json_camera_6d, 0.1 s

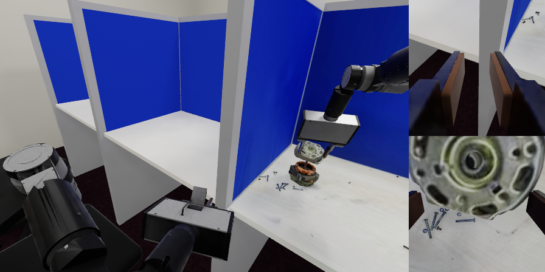R 376 57 676, 10 67 73, 95 15 -26, 73. L 2 156 461, 21 1 98, 97 13 -21, 17. Base. Camera 472, 3 -91 -42
{"right": {"position": [0.376, 0.057, 0.676], "rotation": [0.286, -0.725, 0.626, 0.953, 0.149, -0.263], "gripper": 0.073}, "left": {"position": [0.002, 0.156, 0.461], "rotation": [0.130, -0.991, -0.021, 0.969, 0.131, -0.209], "gripper": 0.017}, "base": [0.000, 0.000, 0.000]}

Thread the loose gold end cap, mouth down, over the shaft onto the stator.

{"right": {"position": [0.376, 0.058, 0.677], "rotation": [0.283, -0.730, 0.622, 0.955, 0.154, -0.254], "gripper": 0.033}, "left": {"position": [0.002, 0.155, 0.461], "rotation": [0.130, -0.991, -0.021, 0.969, 0.131, -0.209], "gripper": 0.017}, "base": [0.000, 0.000, 0.000]}
